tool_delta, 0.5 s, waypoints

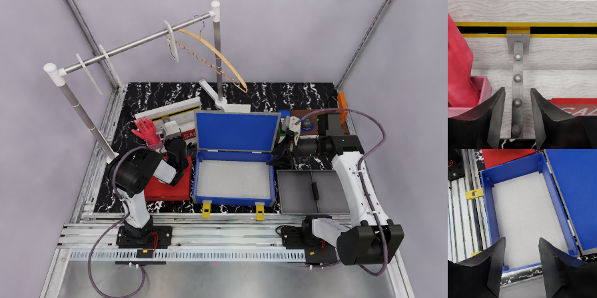R 168 712 383, -89 41 18, 26 14 95, 40. L -225 868 574, -35 10 93, 93 0 35, 30. Camera 947, 0 86 50, 100 0 0

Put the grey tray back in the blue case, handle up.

R429509461463482529501 L515497487500498502501
